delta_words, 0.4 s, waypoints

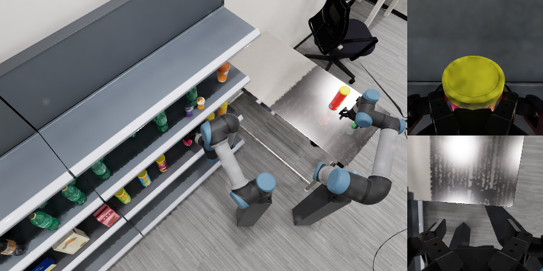R 852 1507 856, 1 100 1, 75 0 -66, 85. L -133 1876 996, -60 50 62, 72 0 70, 64. Camera 2080, 0 89 46, 100 0 0

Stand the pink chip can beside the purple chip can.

R right 0 L left 41 up 3 near 63 tipaway 0 close 40
